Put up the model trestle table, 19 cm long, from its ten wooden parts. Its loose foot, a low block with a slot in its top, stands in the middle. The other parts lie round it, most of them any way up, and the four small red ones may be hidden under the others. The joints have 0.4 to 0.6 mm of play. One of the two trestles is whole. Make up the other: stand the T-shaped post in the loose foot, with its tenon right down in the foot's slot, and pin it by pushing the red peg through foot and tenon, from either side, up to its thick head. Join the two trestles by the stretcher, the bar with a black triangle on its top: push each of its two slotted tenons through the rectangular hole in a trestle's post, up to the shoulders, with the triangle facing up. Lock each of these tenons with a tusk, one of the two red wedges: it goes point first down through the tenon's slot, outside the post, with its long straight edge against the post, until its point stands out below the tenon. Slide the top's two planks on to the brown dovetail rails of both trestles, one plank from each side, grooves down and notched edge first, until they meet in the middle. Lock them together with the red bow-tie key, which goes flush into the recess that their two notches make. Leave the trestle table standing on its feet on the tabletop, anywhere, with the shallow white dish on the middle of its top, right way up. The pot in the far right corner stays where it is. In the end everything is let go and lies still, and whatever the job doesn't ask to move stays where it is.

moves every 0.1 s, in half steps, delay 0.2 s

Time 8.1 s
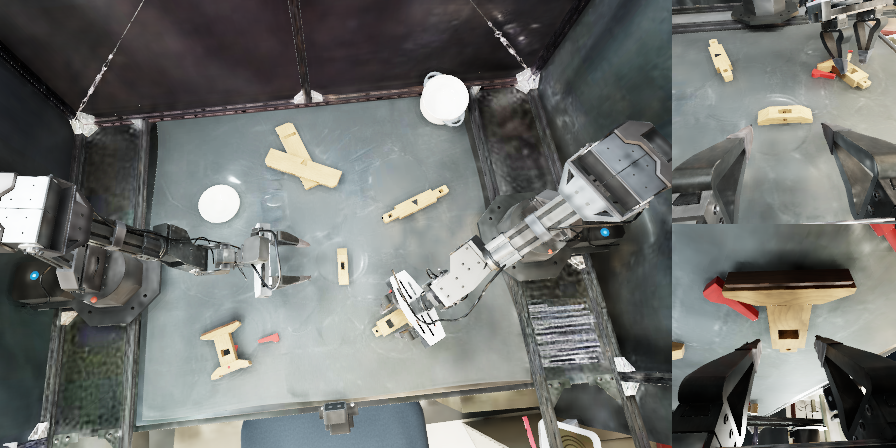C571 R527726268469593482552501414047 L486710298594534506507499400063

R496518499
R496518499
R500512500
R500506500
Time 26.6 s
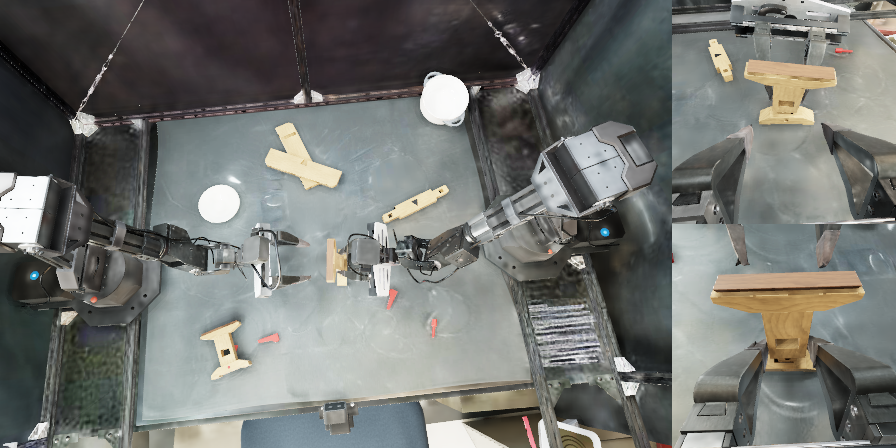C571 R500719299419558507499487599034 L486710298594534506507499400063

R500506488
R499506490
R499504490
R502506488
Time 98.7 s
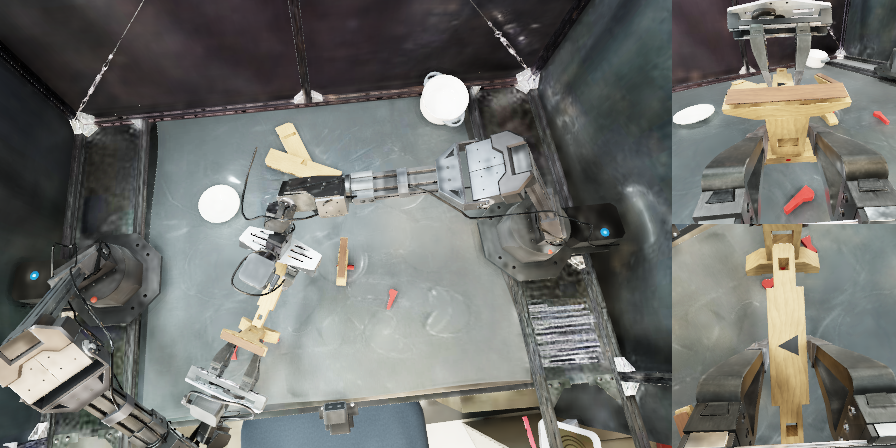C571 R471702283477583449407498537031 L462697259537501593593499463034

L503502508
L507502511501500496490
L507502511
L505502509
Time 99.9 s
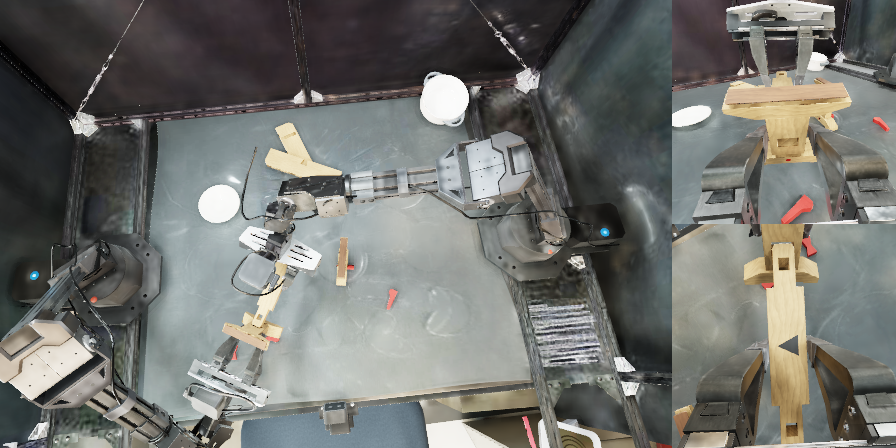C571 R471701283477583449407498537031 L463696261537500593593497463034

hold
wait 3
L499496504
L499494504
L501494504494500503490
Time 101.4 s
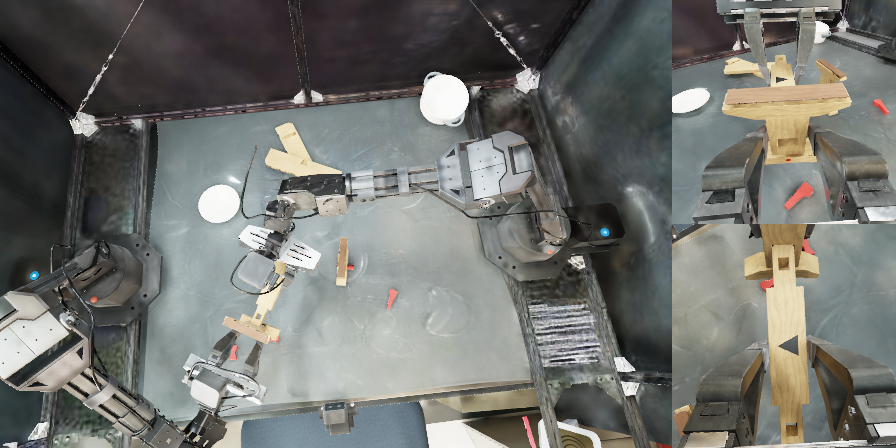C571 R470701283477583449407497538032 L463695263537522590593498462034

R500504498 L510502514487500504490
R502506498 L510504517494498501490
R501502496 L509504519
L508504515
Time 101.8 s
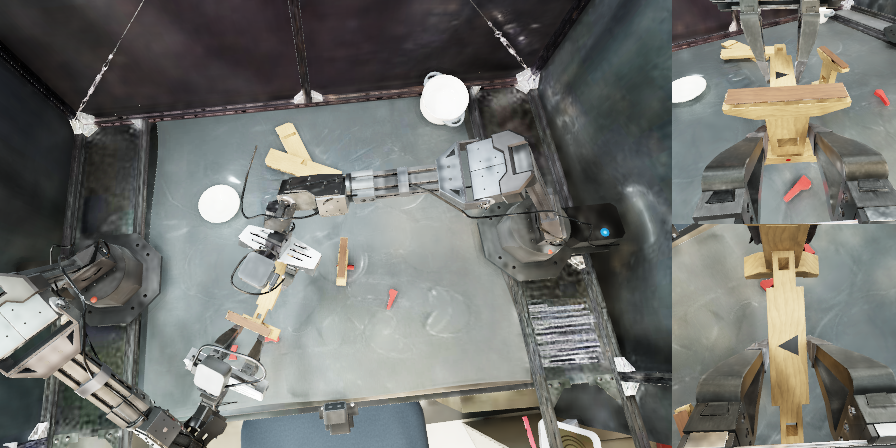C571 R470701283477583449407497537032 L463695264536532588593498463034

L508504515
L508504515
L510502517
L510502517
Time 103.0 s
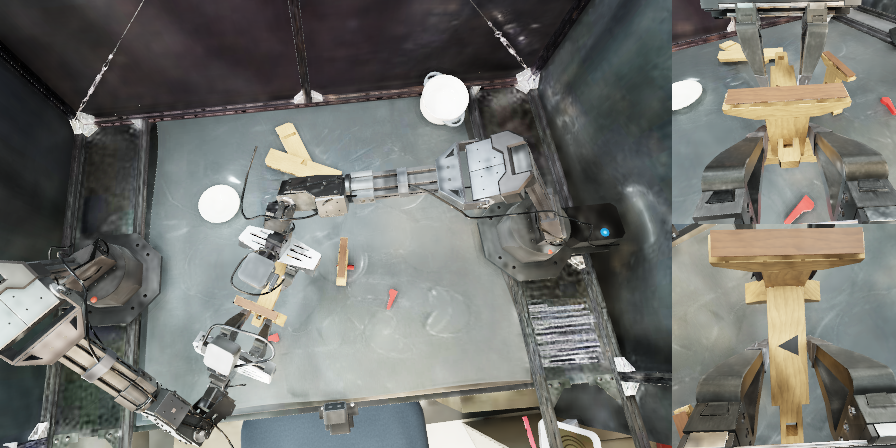C571 R470701283477583449407497537032 L466695271536533587593497463034

L503502505
L503504505
L503502506
L503502506
L503502505
L501502504
L501502504
L501502504
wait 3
R498500500
R498502502
R500500502500500500524
R498500502500500500524
R498500500500500500519
R497502510 L496504487
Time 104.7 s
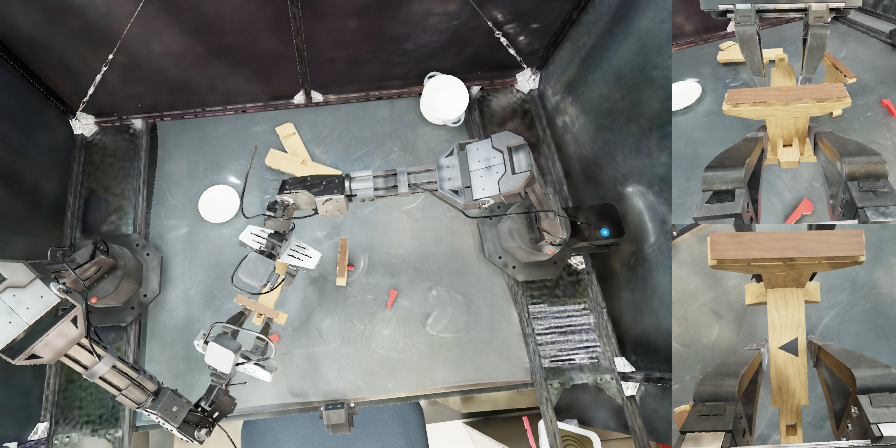C571 R471701283478583449407498537042 L467695272535533588593497464034

R494500515 L494504483
R494500515 L496504485
R494502515 L496502487
R498492514 L497502494
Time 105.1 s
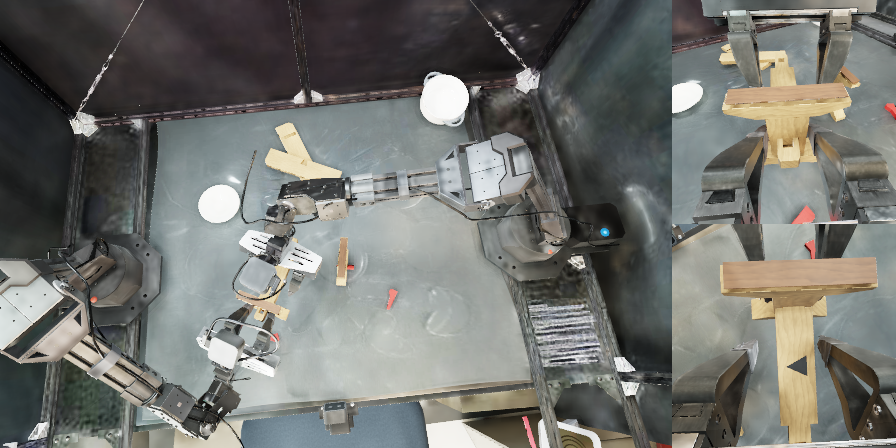C571 R471701282478583448407498536053 L467695273535533588593497464034

R500488512
R502468514
R504450515
R510434516497508504500
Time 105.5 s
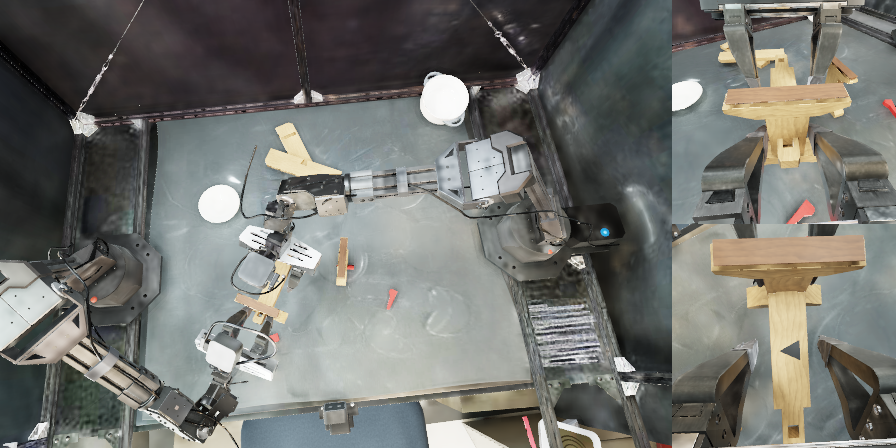C571 R471701284478583449407498537053 L466696272535533588593497464034

R516420516495514507500
R528426514490522511500
R537438513486530512500
R543448508486538514500
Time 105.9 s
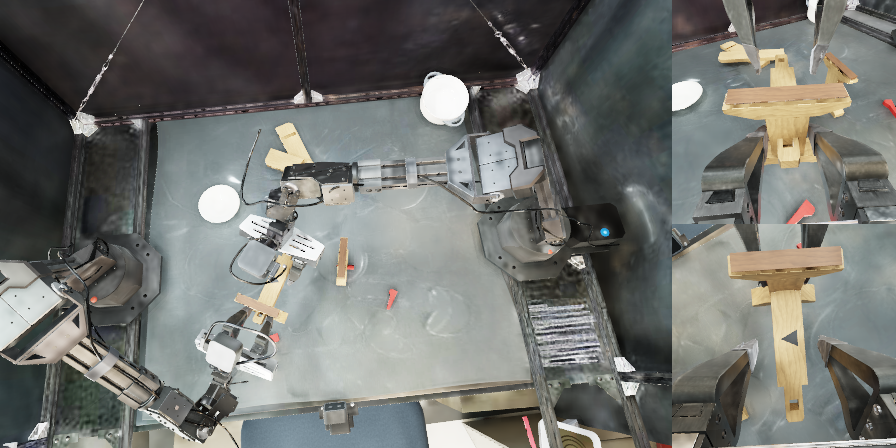C571 R473692286475582448409498541053 L466696272535533588593497464034

R548454507484540516500
R550460505483540518500
R552466507486540516500
R552472507486542516500
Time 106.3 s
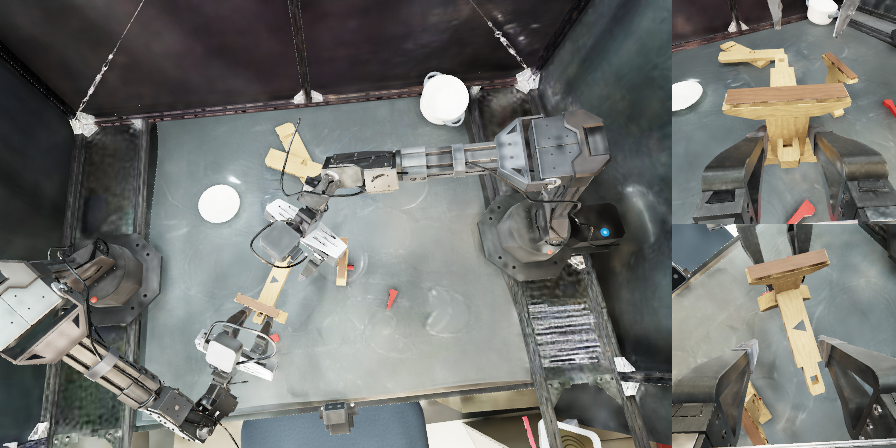C571 R479684287457574449420495560053 L466696272535533588593497464034

R552478505486540516500
R554484503485540518500
R556490504488540516500
R560494506488540516500
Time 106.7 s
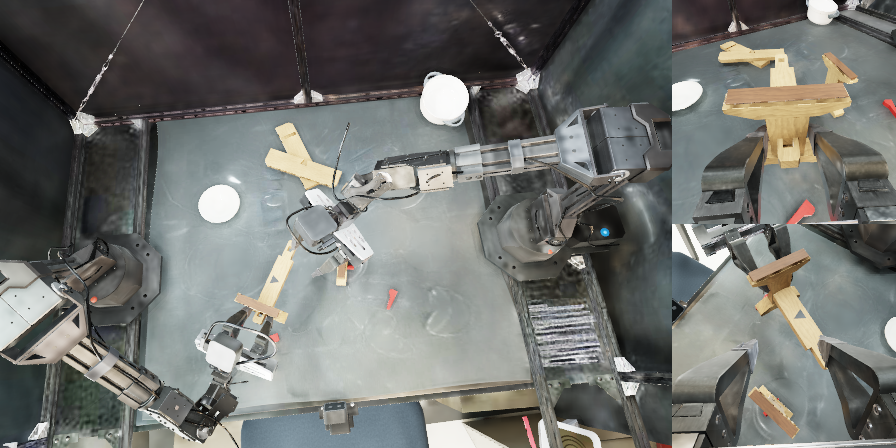C571 R487679289437564456439494579053 L466696272535533588593497464034

R560500506488540516500
R564510507488540516500
R566514507488538516500
R573524510488538514500
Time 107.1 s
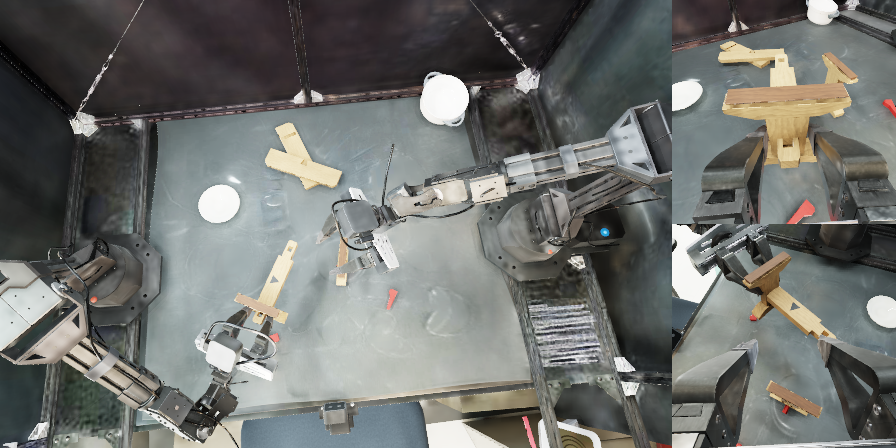C571 R496676291421552469461495592053 L466696272535533588593497464034

R577532513488540514500
R579544515494536513500
R577550515498532512500
R565548513501526506500
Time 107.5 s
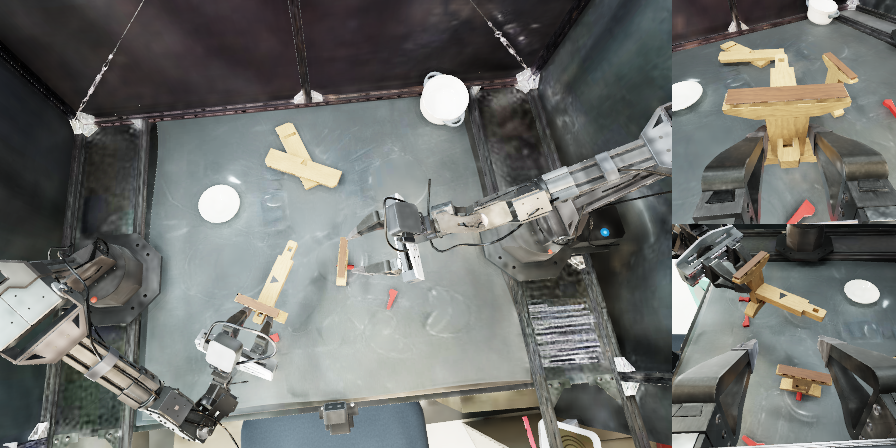C571 R507678293410541486485501599053 L466696272535533588593497464034

R555558514503522505500
R550572515506520503500
R535562511508512501500
R511566508510506499500
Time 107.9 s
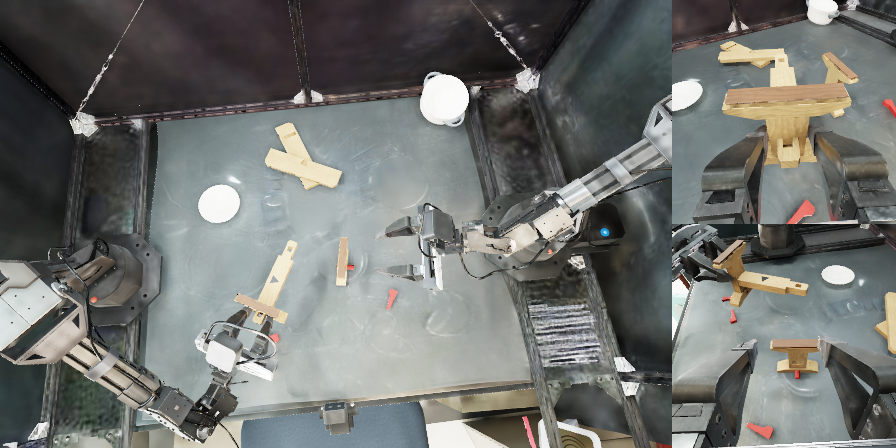C571 R518685295407536501502504600053 L466696272535533588593497464034

R491576509510504499500
R479582507510500497500
R475574507510498497500
R477564507509496495500
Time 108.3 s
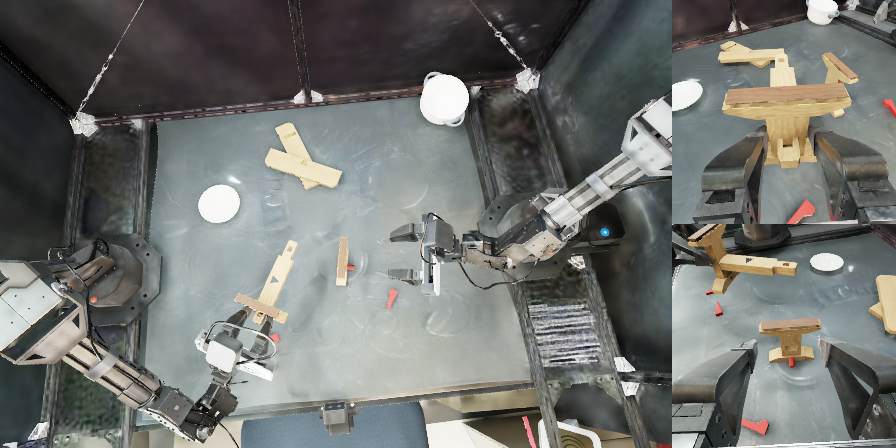C571 R518695296406534507509503600053 L466696272535533588593497464034

R486542502506496497500
R486532500506496499500
R488532498
R488530500
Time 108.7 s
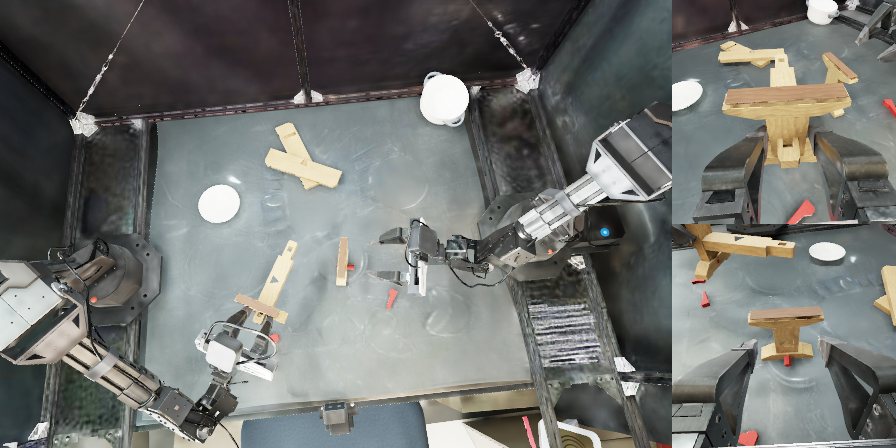C571 R514703297407535508509500600053 L466696272535533588593497464034

R488526498
R492524501
R492520499
R494520499
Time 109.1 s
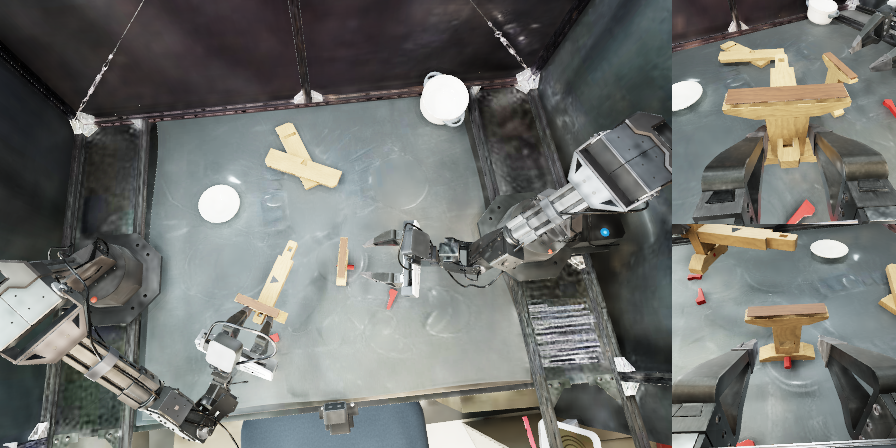C571 R512707298407535508508499600053 L466696272535533588593497464034

R492520499
R494520499
R498514500
R500510500
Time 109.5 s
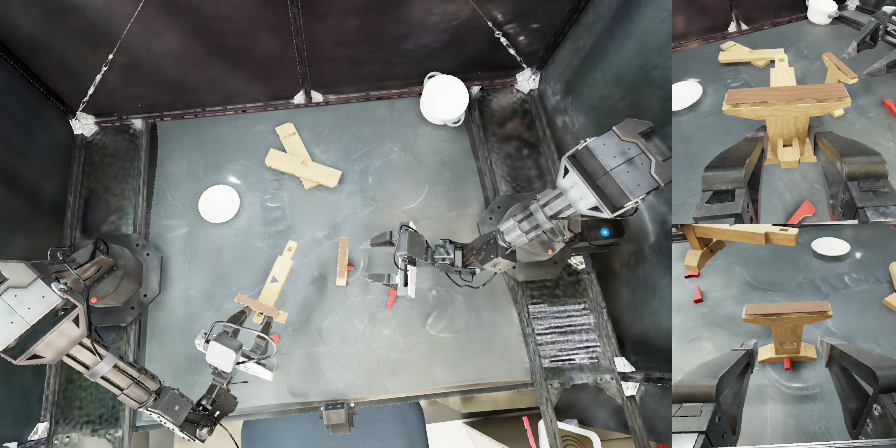C571 R510709298407535508508499600053 L466696272535533588593497464034

R502508498
R502508498
R504508499
R504506499
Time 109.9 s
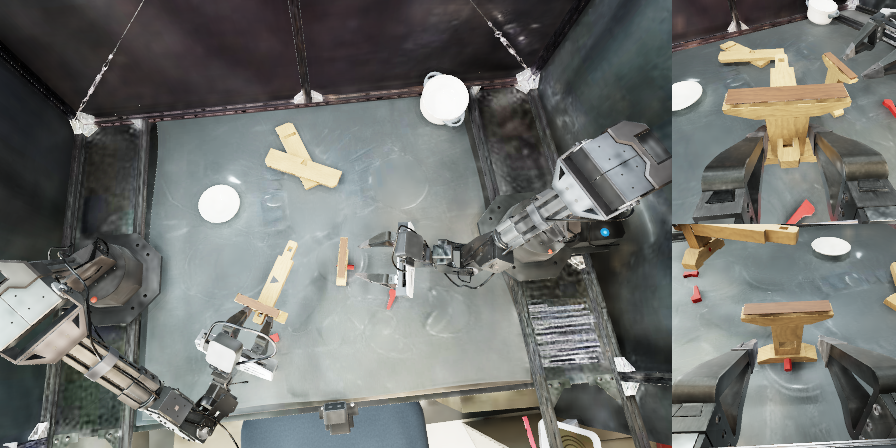C571 R510710298407535508508499600053 L466696272535533588593497464034

R502506498
R502504500
hold
R504504503
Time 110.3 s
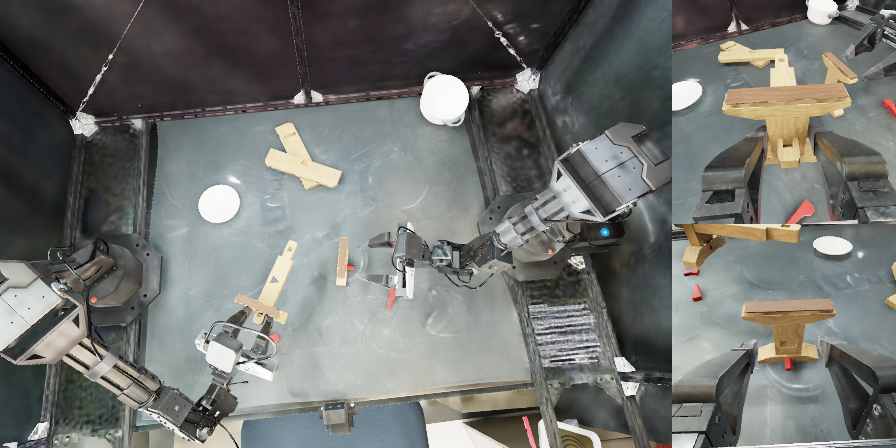C571 R510710297407535508507498600053 L466696272535533588593497464034

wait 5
R494512503
R487524504
R479528505500502500500
R473520502
R474514500
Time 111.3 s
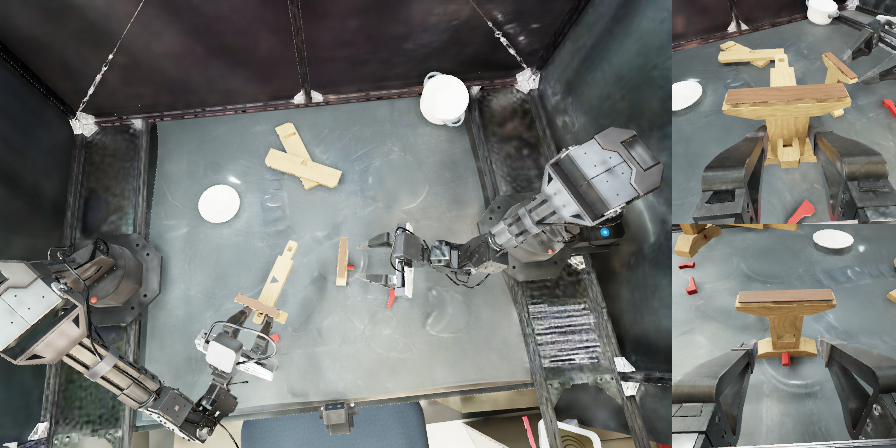C571 R510714298407536508507498600053 L466696272535533588593497464034

R476510499
R478508499
R482504498
R482500500
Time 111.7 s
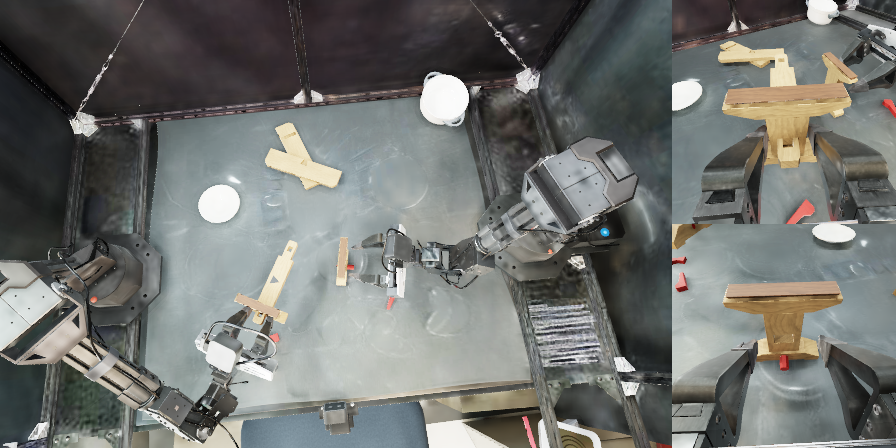C571 R506718299407537508508497600053 L466696272535533588593497464034

R480498499
R478498501
R482498500
R486496498
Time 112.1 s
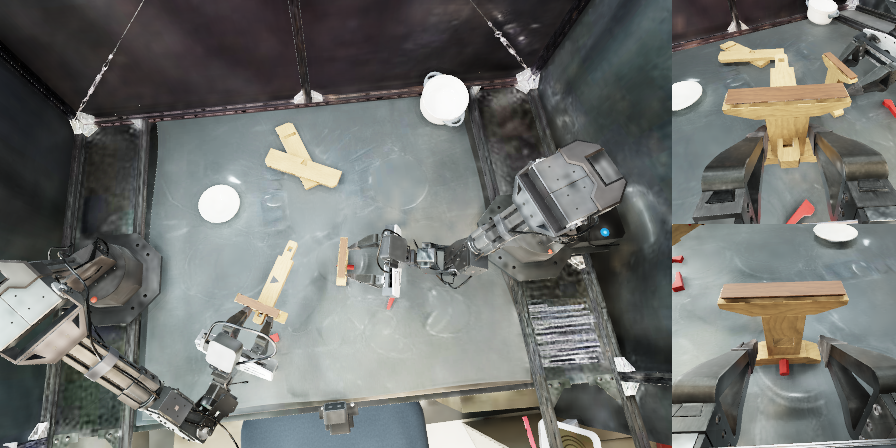C571 R504719299407536508508497600053 L466696272535533588593497464034

R490494497
R493494495
R492492497
R494494497
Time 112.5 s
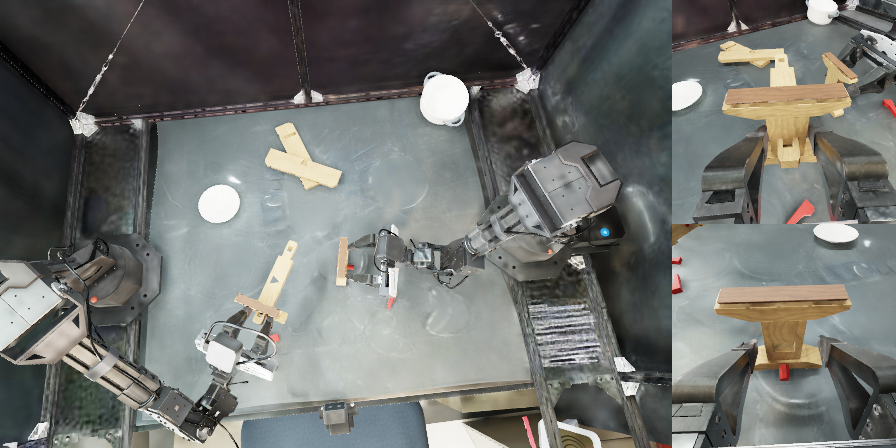C571 R503720299407536508508497600053 L466696272535533588593497464034

R494496497
R496496497
hold
hold
hold
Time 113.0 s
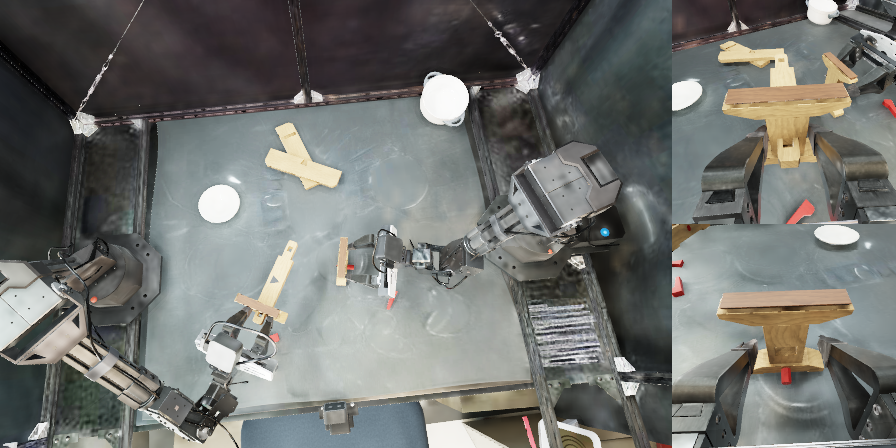C571 R502719299407536508508498600053 L466696272535533588593497464034

R500498498500502500460
R500498500500502500460
R500500498500500500460
R500500498500500500467
R500498498500500500467
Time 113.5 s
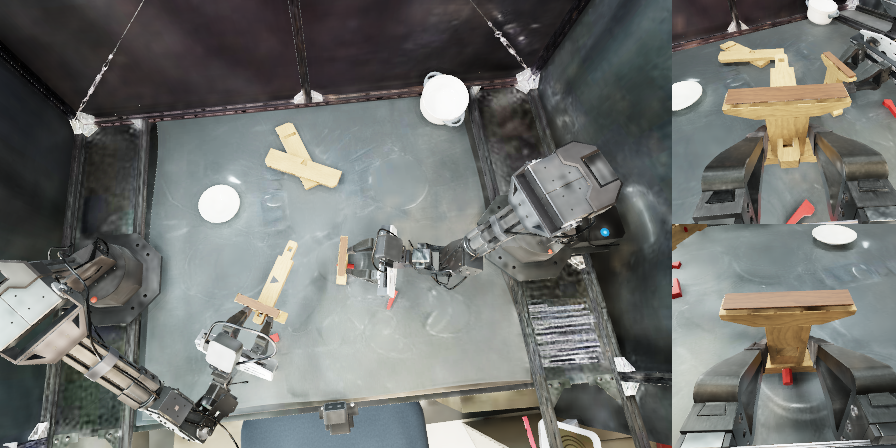C571 R502719299407536509509498600034 L466696272535533588593497464034

R500498498500498500467
R500492498
R500486500
R505464505499498504490
R511446510501498506490
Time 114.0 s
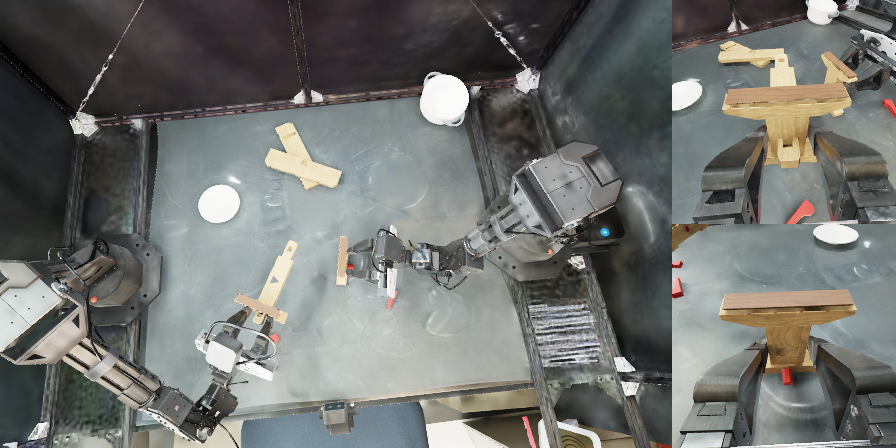C571 R502719299407536509509498600034 L466696272535533588593497464034

R526434518501494510490
R535430527500494514490
R534440529500494514490
R532438529500494518490
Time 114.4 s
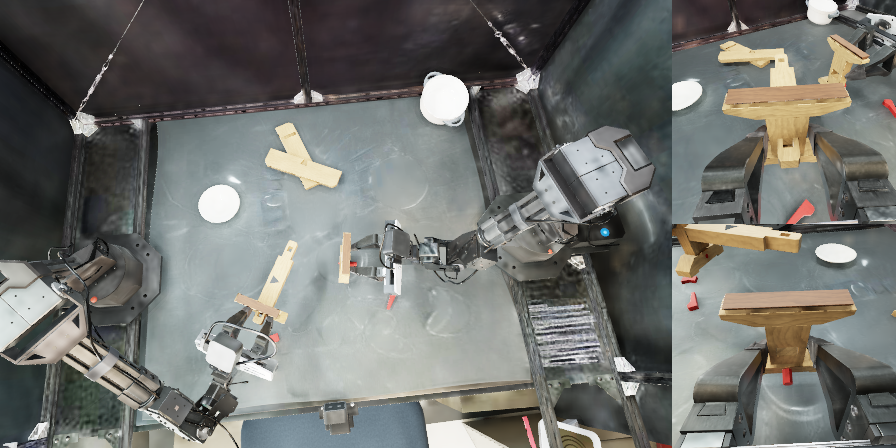C571 R504709299405532505505498600034 L466696272535533588593497464034

R534434529497492522490
R534432533497492524490
R526430532498494526490
R518426529500494528490
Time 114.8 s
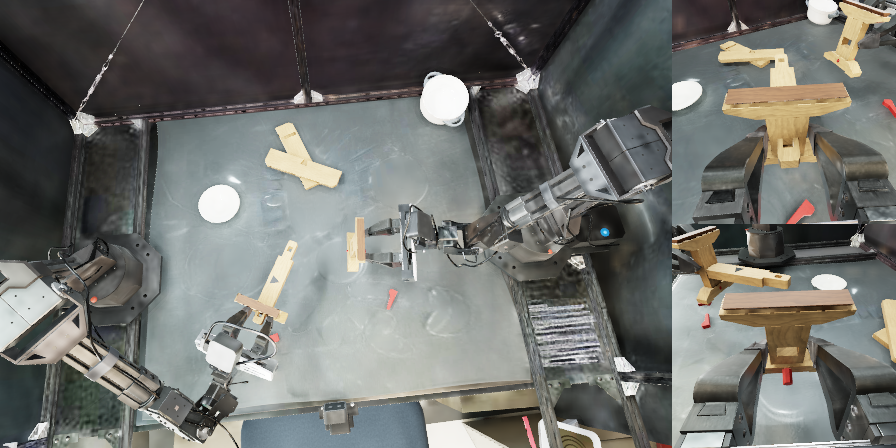C571 R510697303402520500500500600034 L466696272535533588593497464034

R513426526500494528490
R512428532500496528490
R513428534502496529490
R513430536502496529490
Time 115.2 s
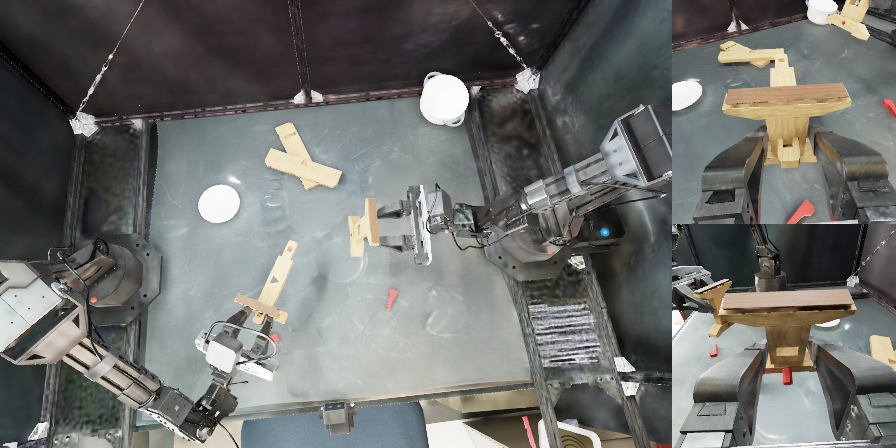C571 R512683308400502496496500600034 L466696272535533588593497464034

R520440545505496525490
R527450556507494523490
R527460556507496519490
R532488559503490508490
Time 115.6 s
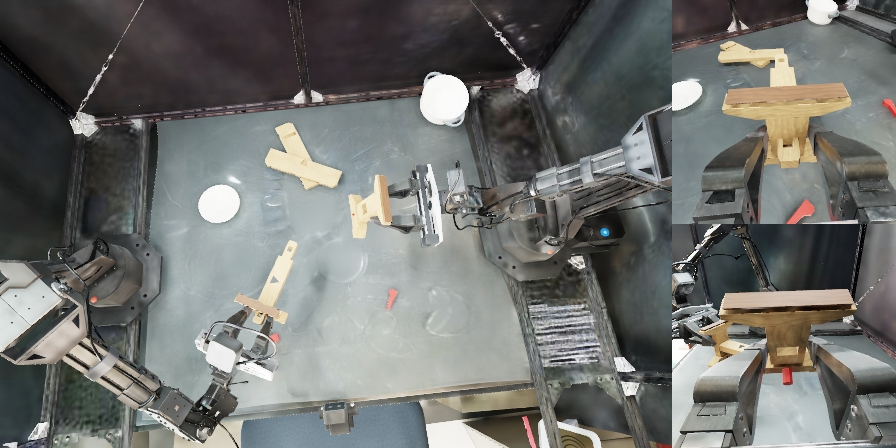C571 R514670314402484492493496600034 L466696272535533588593497464034

R538518560500484500490
R528524546499490496490
R520544531493484489490
R516562518486472482490
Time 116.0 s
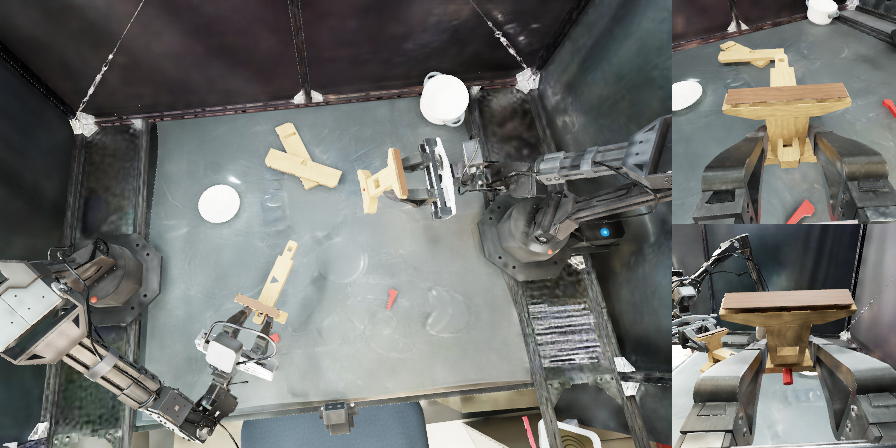C571 R520666325403478486488492599034 L466696272535533588593497464034

R504564531483468479490
R494556529482464483490
R481550522486460488490
R475544523487458490490
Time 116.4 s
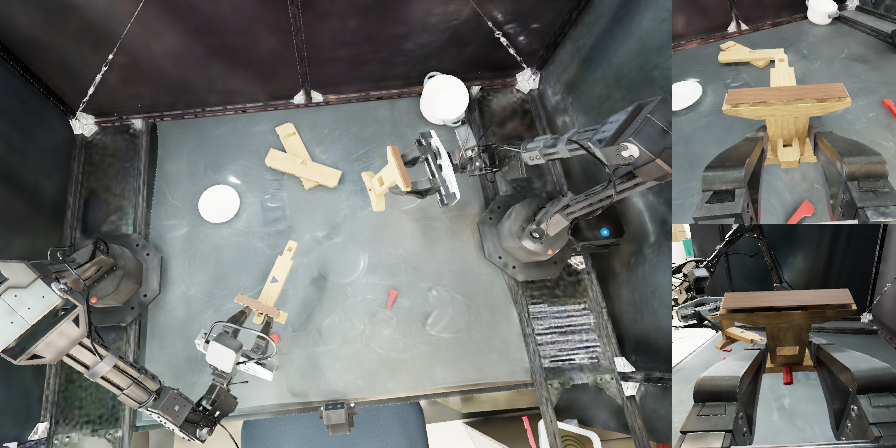C571 R522676328405486471471500596034 L466696272535533588593497464034

R470542524491456493490
R468542526495456493490
R468542524499456496490 L505494507498500498490
R469542522503458496490 L510488514
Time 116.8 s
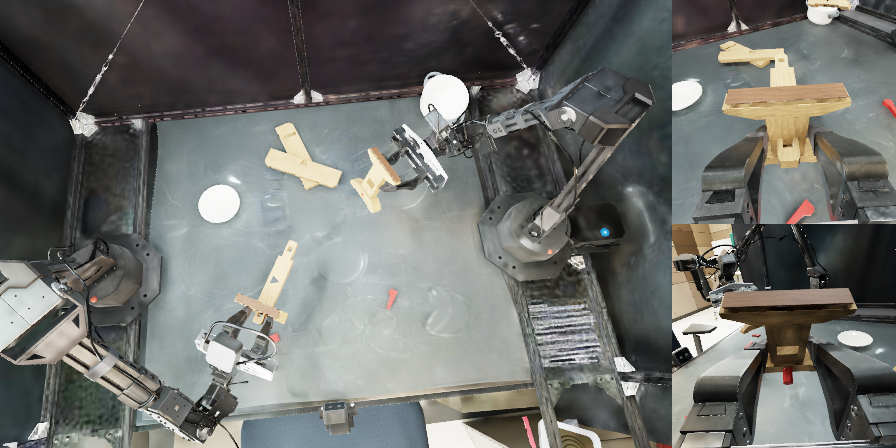C571 R517683331416489447446508584034 L466696272535533588593497464034

R469542520506460497490 L528476534495500495490
R470540516508460499490 L543466552493498493490
R477528509506470499490 L537468552493496493490
R479524507506474501490 L541480554497498495490
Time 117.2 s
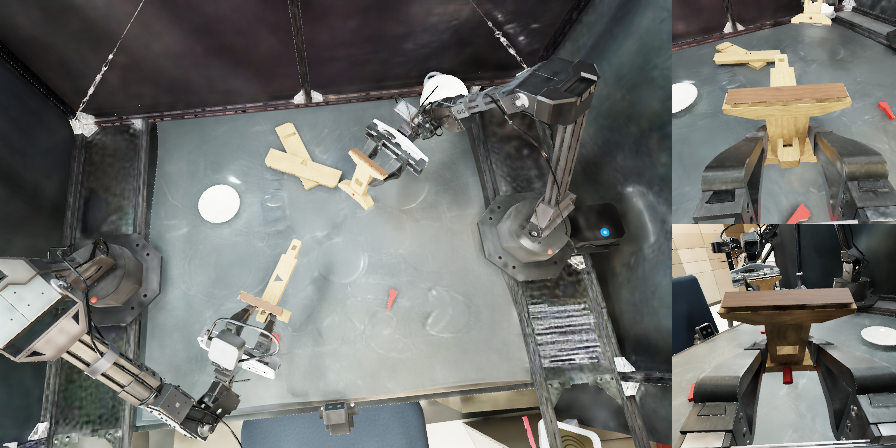C571 R512690335432493427427506568034 L469694274537534587593496463034

R479524509508476501490 L547488555
R479526509508474499490 L552490560
R485518506506482499490 L538488546
R487514504504486501490 L534496535502498500490
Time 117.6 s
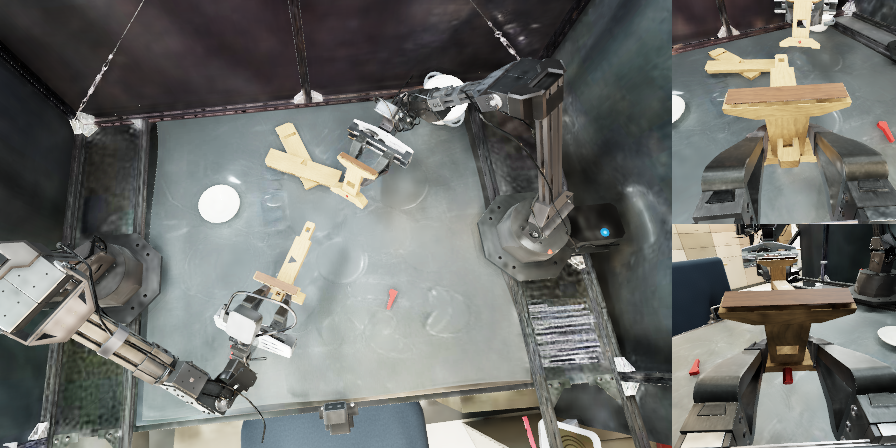C571 R508695336445497416416503555034 L476692283536535586593494463034

R487510506504488501490 L530502528
R487510506504488501490 L530510528503500505490
R489508505504490501490 L524512530
R491508505502492500490 L521510523
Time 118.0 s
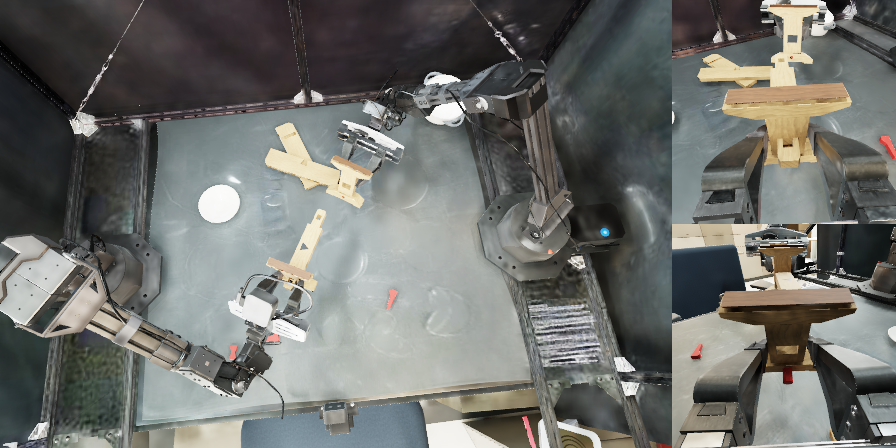C571 R506699337454501411411501546034 L481692289536534587593494464034

R492506503502494500490 L520506519502500502490
R494500501 L514502514
R496500501500498500490 L512502514
R494500503500496500490 L514504512502500502490
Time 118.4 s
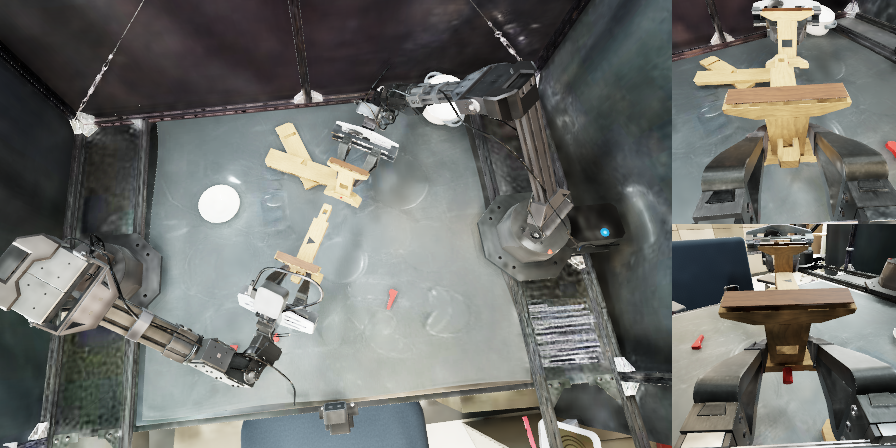C571 R505700338458503409409499542034 L484694292535534587593496464034

R494502503 L514506514
R494502503500496500490 L514506514
R496498501 L511502512
R498496502 L507500509
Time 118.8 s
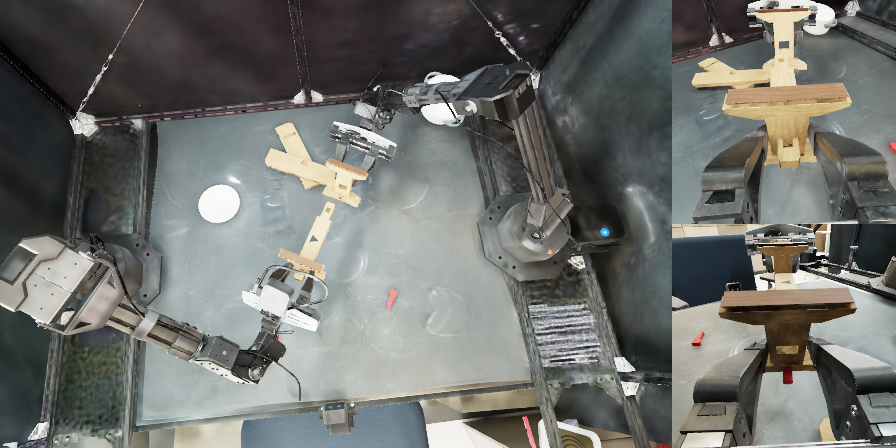C571 R504701338460504408408499540034 L486696293535534587593498464034

R498496502 L505498507
R498496502 L505498505
R498496502 L505498507
R498496502 L505498505
L503496505
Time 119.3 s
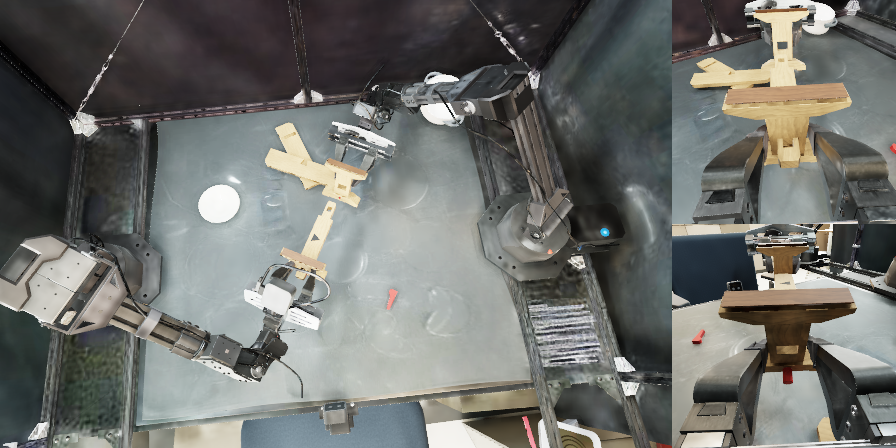C571 R504702338461504408408499539034 L486696294535534587593498464034

L501498504
hold
hold
hold
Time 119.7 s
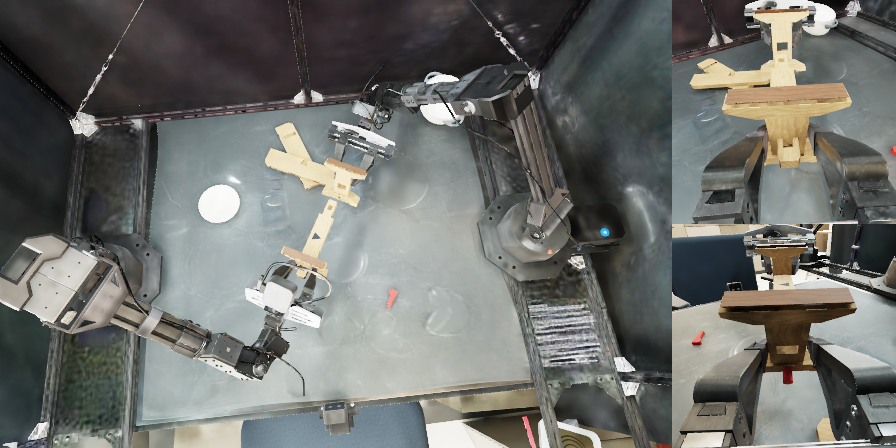C571 R504701338461504408408499539034 L487696295535534588593498464034

hold
R499500494
R496502487
R491504481498500500490
R489504474
R493504479498498500490
R497506481
R496506483498498502490
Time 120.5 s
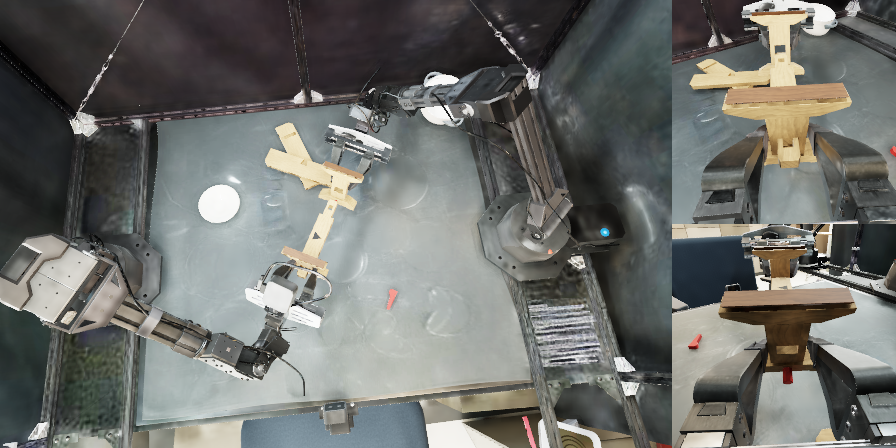C571 R502701335461503408408499539034 L487696295535534588593498464034

R494506483
R496506485
R496506485
R496504487498500500490
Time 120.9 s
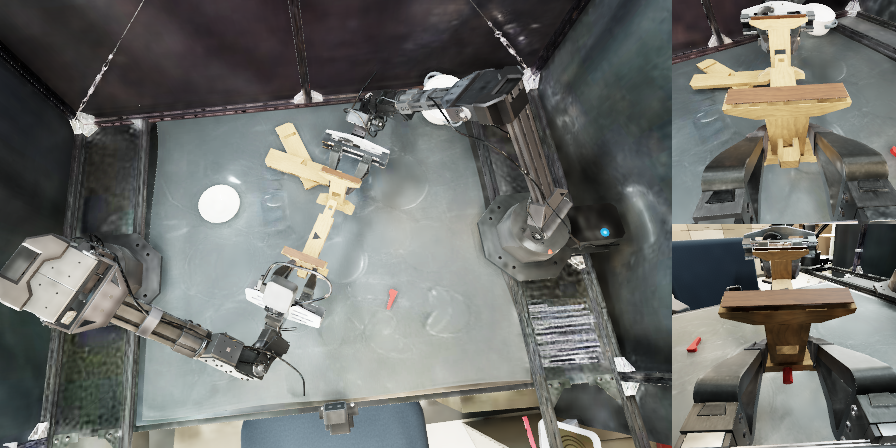C571 R501701333463502407407499537034 L487696295535534588593498464034

R497504490
R501504492
R503504496
R502504498
